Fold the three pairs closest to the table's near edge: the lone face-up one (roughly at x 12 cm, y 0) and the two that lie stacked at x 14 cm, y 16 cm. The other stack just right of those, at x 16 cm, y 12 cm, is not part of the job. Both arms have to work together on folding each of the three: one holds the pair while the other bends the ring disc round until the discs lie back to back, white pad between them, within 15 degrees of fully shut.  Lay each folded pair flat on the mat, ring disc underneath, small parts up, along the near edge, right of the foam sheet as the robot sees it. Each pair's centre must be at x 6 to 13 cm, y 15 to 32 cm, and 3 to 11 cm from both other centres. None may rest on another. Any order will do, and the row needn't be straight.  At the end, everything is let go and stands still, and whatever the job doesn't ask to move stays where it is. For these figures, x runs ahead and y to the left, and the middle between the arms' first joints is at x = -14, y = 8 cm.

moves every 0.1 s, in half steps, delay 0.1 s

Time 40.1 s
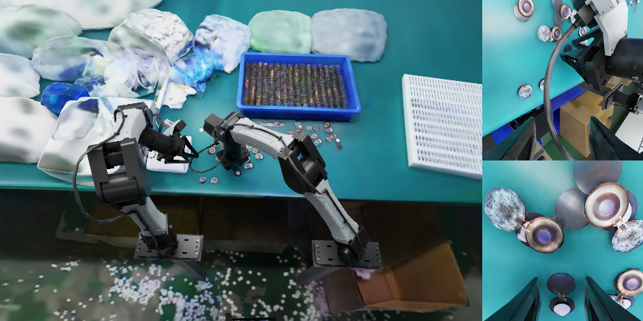C561 R492726369501600499586500551041 L459698362570571496571429498049

R501510498
R501510498498500499474
R501510498498500499474
R501508498498500499485
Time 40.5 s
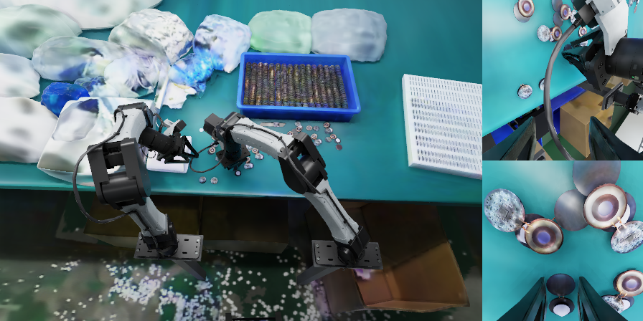C561 R492726369501600499586500551026 L459698362570571496571429498049

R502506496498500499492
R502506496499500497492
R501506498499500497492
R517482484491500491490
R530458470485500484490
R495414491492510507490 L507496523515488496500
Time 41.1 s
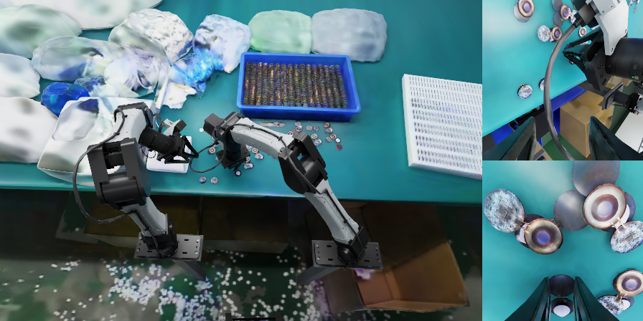C561 R492726368502600498586499551023 L459698362570571496571429498049

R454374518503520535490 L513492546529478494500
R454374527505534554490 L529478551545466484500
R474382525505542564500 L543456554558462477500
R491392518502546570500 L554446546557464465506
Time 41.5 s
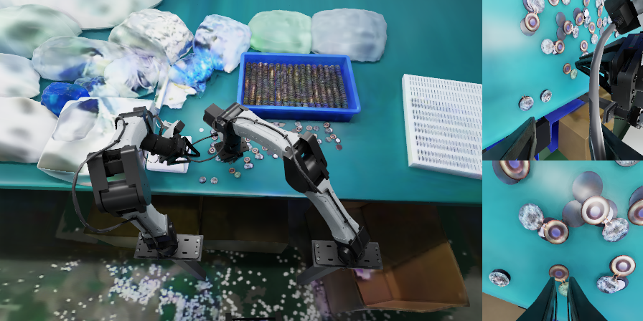C561 R490716370488599497591512539013 L461700364571568515569428499049

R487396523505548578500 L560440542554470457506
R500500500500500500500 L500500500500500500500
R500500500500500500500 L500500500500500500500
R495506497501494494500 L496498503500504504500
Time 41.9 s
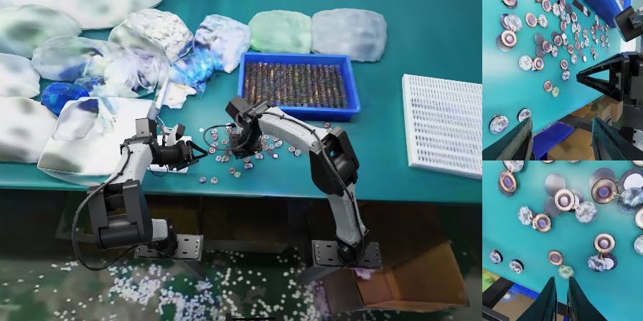C561 R493712373474596499594526524013 L465699365575561527563423500054

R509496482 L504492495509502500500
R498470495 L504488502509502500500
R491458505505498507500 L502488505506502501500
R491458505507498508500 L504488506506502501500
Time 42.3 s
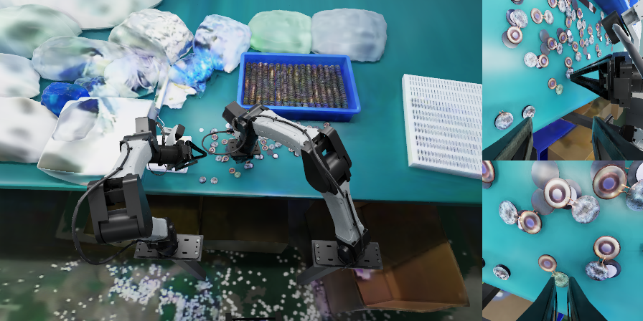C561 R496717369478597495594523523013 L465699363575561527563423500054

R512442499504494506500 L502488505506502501500
R533426491499492506500 L502488505506502501500
R533388509504506538500 L500490504506500501500
R532362531508522566500 L502490505506500501500
R530368530505532587500 L499508502484490510500
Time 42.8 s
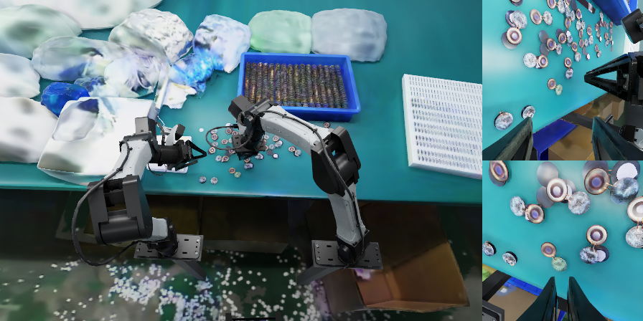C561 R500708370470595496593530522013 L465699363574561528564423499054

R516382527505534600500 L498526499459478520500
R506398514502526607500 L510538498438466532500
R505402509502518612500 L520544496423456541500
R512398508506508612494 L527550495419446550495
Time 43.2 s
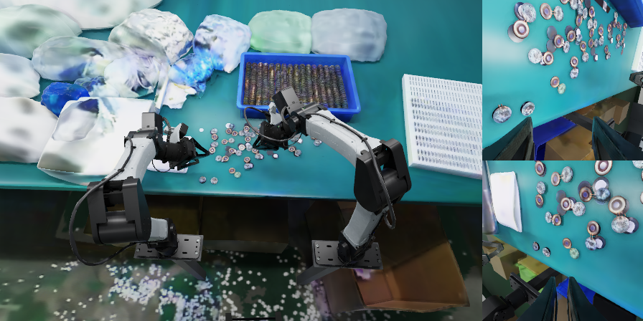C561 R511694371430571507571570499013 L469700364565573521571432517054

R523392507512502610494 L527554495420438559495
R528404507514494591500 L524552496433428570494
R527420504516490574500 L523550498443422577500
R516436508515488552496 L525548499462418579495
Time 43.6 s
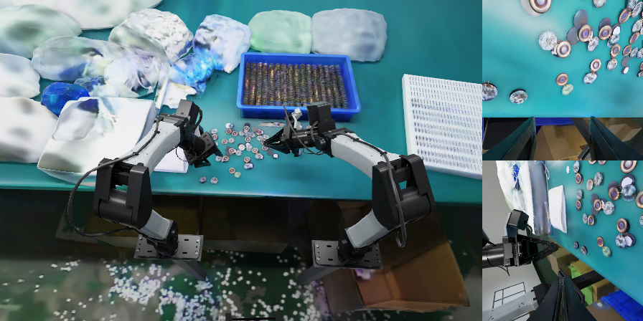C561 R518689372409539514538592492004 L478704364543590507578459547048

R512456503514488536500 L526546501474418581500
R501464503512490521500 L539554501488436563500
R498478499509492513500 L553560505496454545500
R496488498507494508500 L529560499498470532500
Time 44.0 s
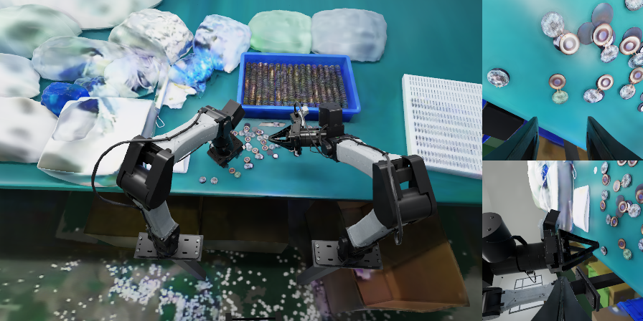C561 R520683373403523513522597496000 L492711364511599503569491572044

R498494499505494507500 L512554499497480525500
R497494501506494505500 L493536501498486517500
R497494501505496504500 L487522505500490513500
L486516506501492512500
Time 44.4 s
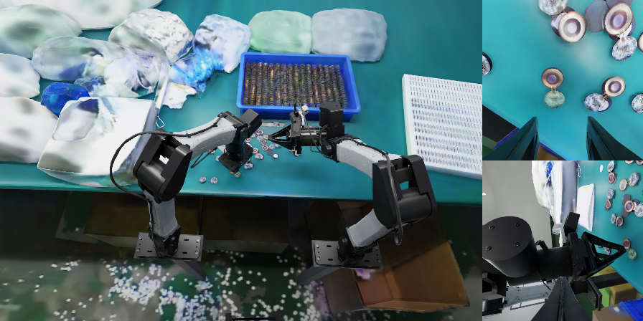C561 R520682372403521512521598498000 L496716363505600502565495576044

L485516504501494512500
L485516504499494511500
L483516503499496511500
L487514500499498511500
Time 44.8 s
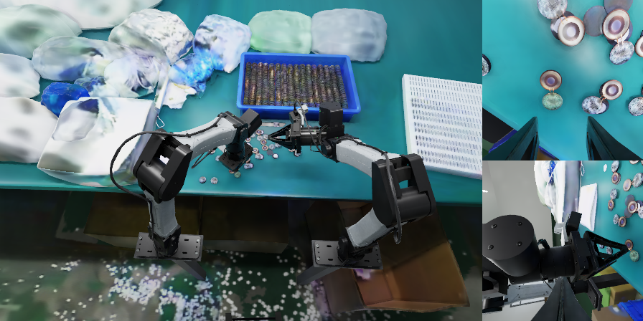C561 R520682372403520511520598499000 L495716363504600503564495577044

L489510499498498508500
L492506498
L495502497
L497500496
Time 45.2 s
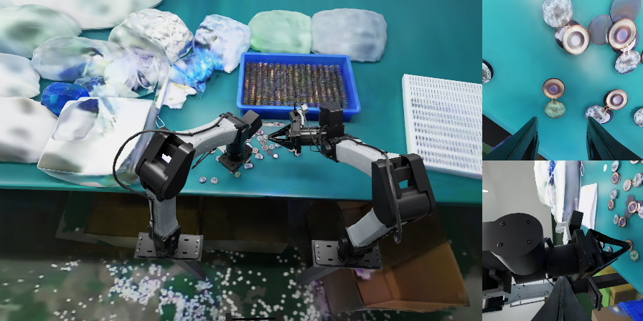C561 R520682372403520511520598499000 L494718364500600503563497578044

L498500495
L500500496
hold
hold
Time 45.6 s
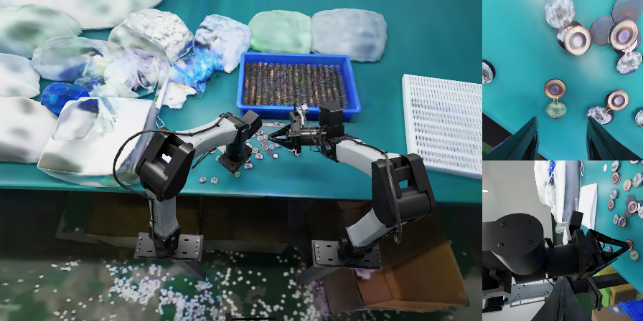C561 R520682372403520511520598499000 L493718364500600502563498578044

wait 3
L508510493496502498500
L513522486495502496500
L513532482495502497500
L513538482495502496500
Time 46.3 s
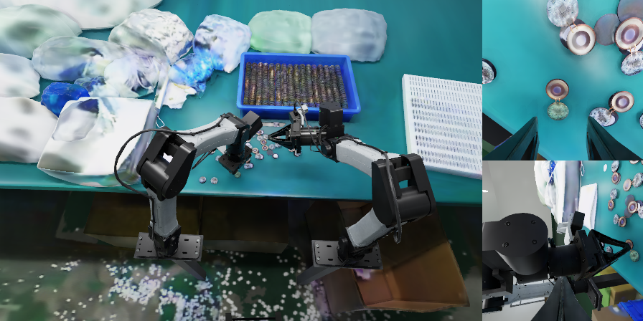C561 R520682372403520511520598499000 L494720363500600501563500577044

L508540484
L504540487
L503534490496500498500
L503530490
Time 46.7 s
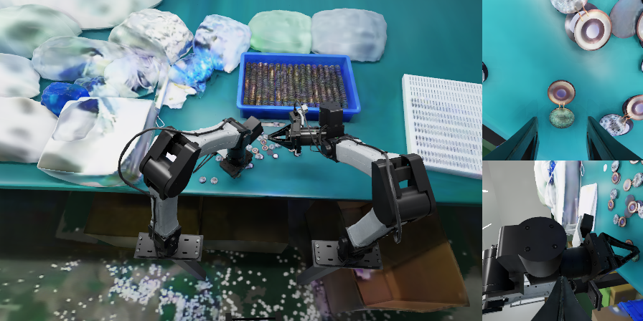C561 R520682372403520511520598499000 L494724361499600499563501577044

L504522491
L504516491
L504512491
L504510491
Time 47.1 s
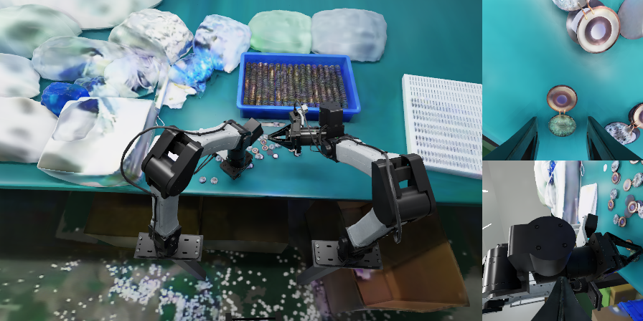C561 R520682372403520511520598499000 L494726361499600499563501577044

L503510490
L503512490
L502510492
L503506495
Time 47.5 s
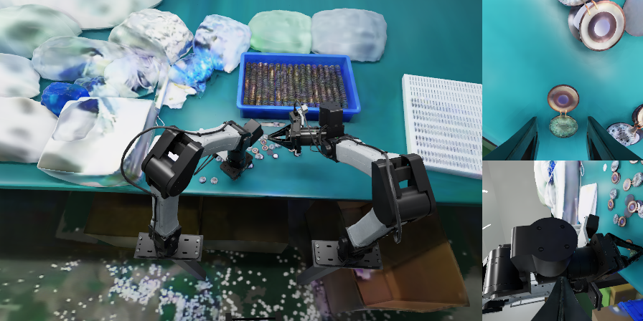C561 R520682372403520511520598498000 L494726361499600499563501577044

L503506495
L503506495
L503506495
L503506495
L503506495
L503506495
L503506495
L502506496
L500506496
L502506496500502500471
L500506496500502500471
L497504492497502501485
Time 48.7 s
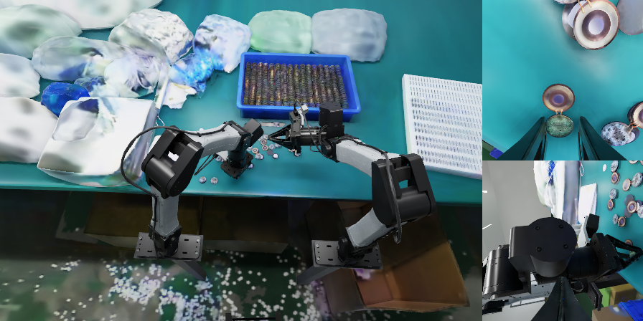C561 R520682372403520511520598498000 L495727361500600500563500577023

L495504491497502501492
L495504491497502501492
L495504491497502501493
L488478479489506504490
L483452465484512506490
L496430480488542492490
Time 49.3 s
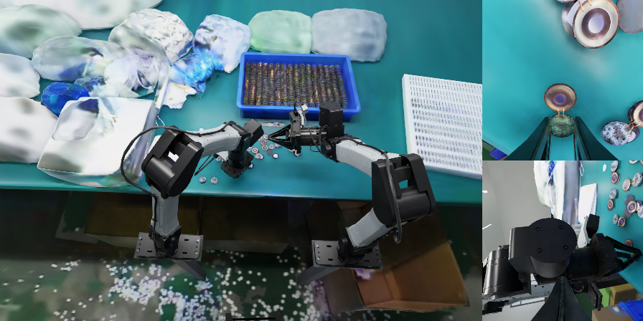C561 R520682372403520511520598498000 L495726360500600498564502577023

L517410506499570475490
L524412525508590460490
L518420527513600455490
L507434521516606457490
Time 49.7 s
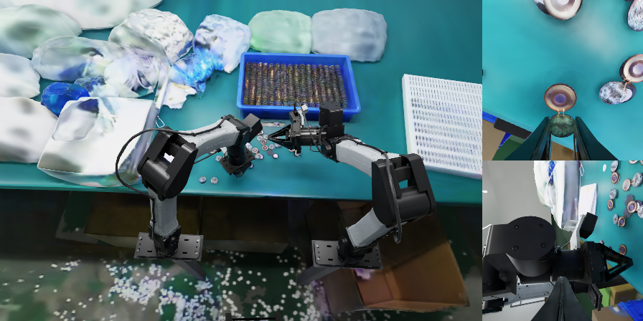C561 R520682372403520511520598498000 L497719359508599492583497555023

L508442520520610459490
L511442519525612457490
L513442519531612455490
L512440521539610452490
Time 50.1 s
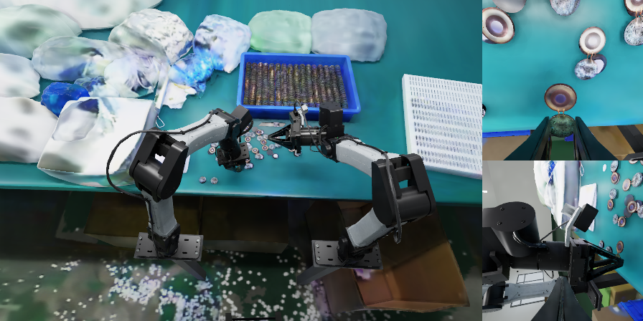C561 R520682372403520511520598498000 L497715361524596488597477503023

L514438522544608450490
L513438524548606450490
L514442522553606450490
R489512508501504498500 L514444522556602452490
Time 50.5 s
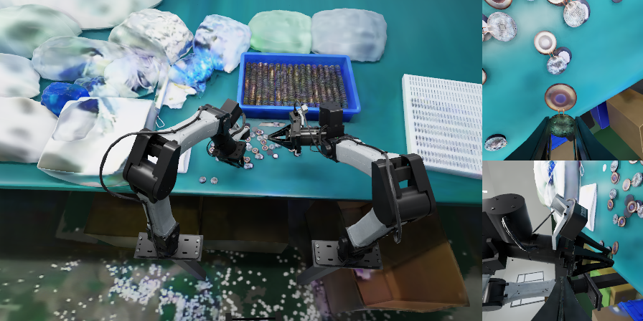C561 R520682372403520511520598498000 L497710363538592487580461454023

R479526516503508495500 L512444521558598453490
R463536518501508494500 L511444523557584456490
R447538514500504496500 L508446524552572461490
R438526510 L506452520543552470490
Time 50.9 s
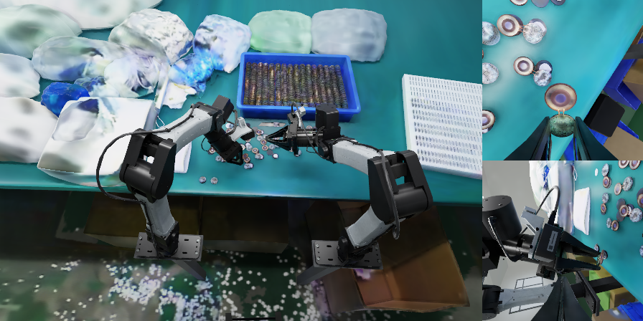C561 R516688374404524513523597495000 L497707365549586487547462420023

R435516511504500500500 L505456518534536476490
R445506509505500503500 L506460514527522482490
R454500509505498503500 L506462514520514485490
R470488512507500503500 L505462513518508486490
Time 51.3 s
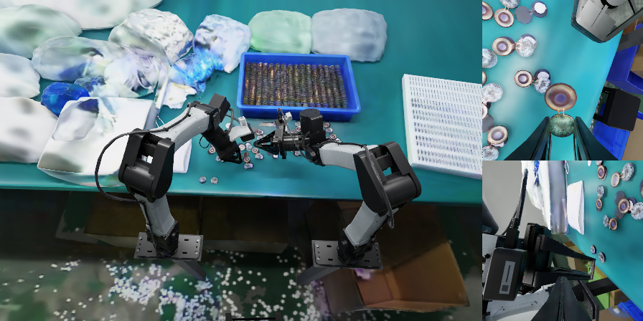C561 R508693373404526511525596492000 L497707366551585487533466412023

R481482513509500504500 L505464513515504487490
R487476514511500505500 L505464513513504486490
R487478514511500505500 L504468511511502490490
R488478512509498504500 L504480506507502495490
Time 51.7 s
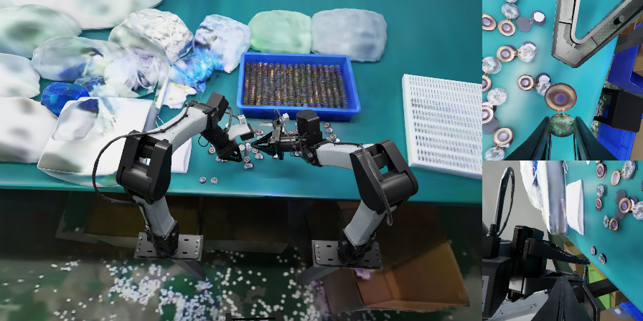C561 R507693373404526511525596491000 L497704366554584489531469410023

R489480510509498504500 L505490504
R489482508507498503500 L503496504
R492490503505498503500 L503498504
R496496500 L503498504
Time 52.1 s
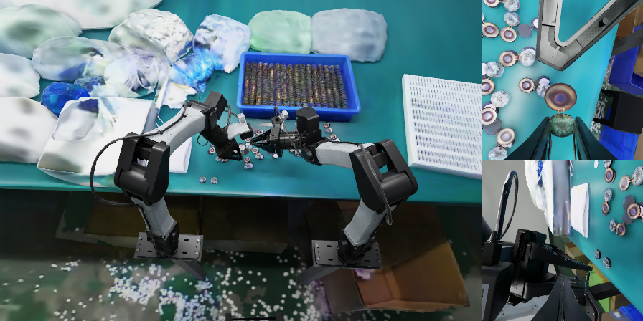C561 R506691374404524512523597495000 L497702366555583490530470409023

L503498504
L503498504
L501498503
hold
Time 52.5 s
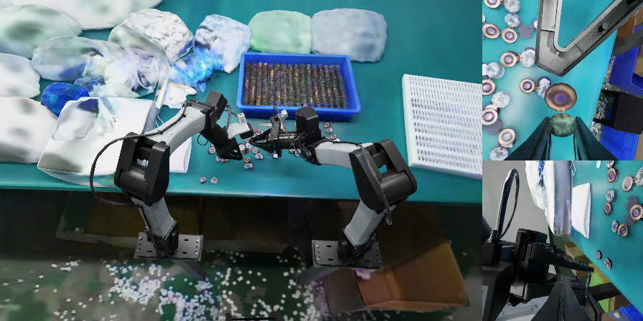C561 R506691374404523512523597496000 L498702367555583491529470409023

hold
hold
R489514490
R478528481
R485538480
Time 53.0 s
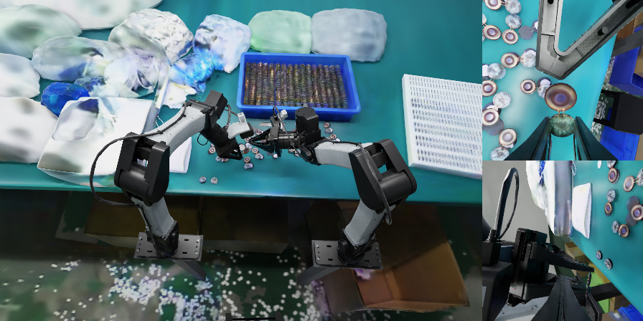C561 R505691374403523511523597496000 L498702367556583491529470409023

R502548481
R518548491
R522544495
R515542492
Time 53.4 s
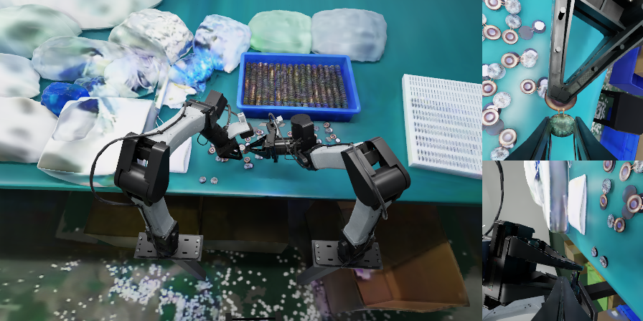C561 R503697371403523510523597496000 L498702367556583491529470409023

R512542488
R503540484
R497536483
R489528486
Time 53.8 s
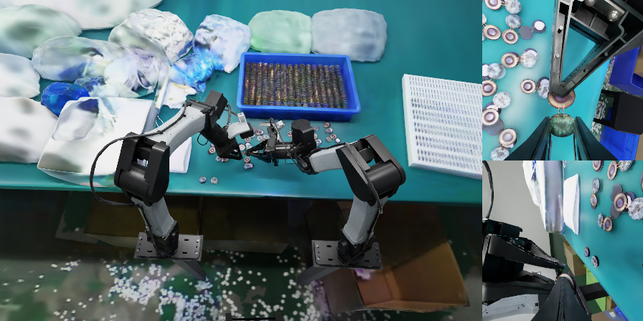C561 R504702370403523511523597497000 L498702367556583491529470409023

R482522482
R481512484
R482506487
R485500490
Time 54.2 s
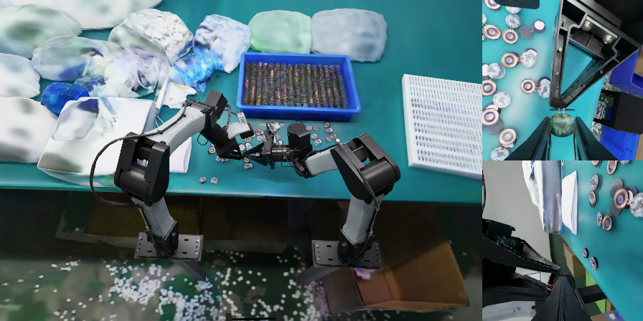C561 R501703369403523511523597497000 L498702367555583491529470409023

R486496493
R493494497
R497494501
R500494500
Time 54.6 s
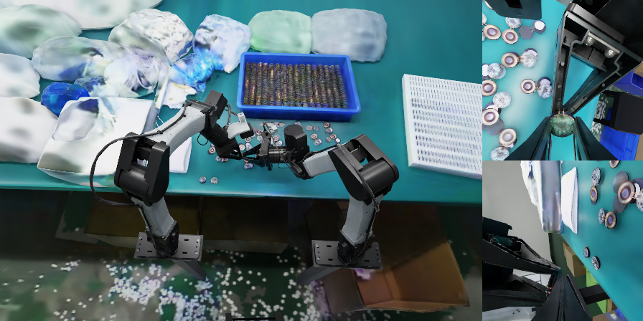C561 R498703368403524511523597496000 L498702367555583491529470409023

R500494500
R500494500
R500494500
R500494500
R500494500
R500494500
R500494500
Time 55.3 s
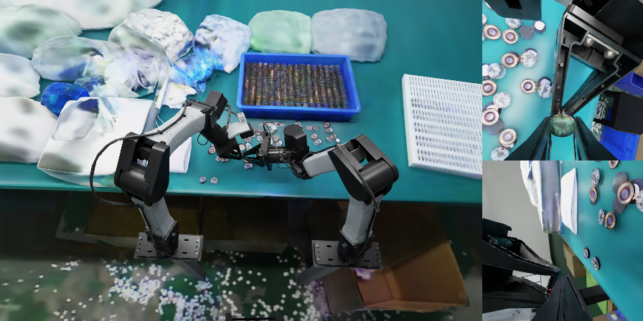C561 R498703368404524511523597495000 L498702367555583491529470409023

R501494498
R501494498
R501494498
R500496500
